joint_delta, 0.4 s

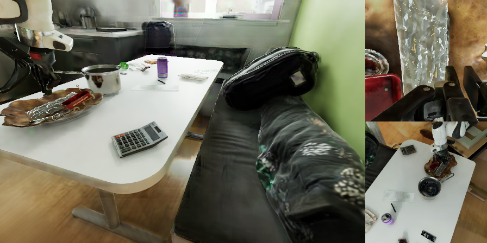R joints -17 18 42 -145 21 163 -12, 402 240 87, -8 30 -95, -23 92 31, 14. Camera 266 -512 321, 66 56 -50, 66 -75 3

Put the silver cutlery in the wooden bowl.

R565486436468432529562553
